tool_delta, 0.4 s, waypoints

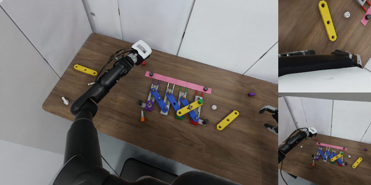R 536 672 206, -25 94 24, -26 -31 91, 43, tips -48 127 170, -44 186 167, -39 122 101, -55 121 97, -76 122 92. L 6 706 537, -13 97 21, 77 -3 64, 37, tips 30 128 177, 28 182 175, 27 120 107, 46 120 106, 67 124 106. Camera 807, 0 90 44, 100 0 0

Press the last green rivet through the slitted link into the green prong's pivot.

R500500500500500500501 L650448561508545488496i500500500
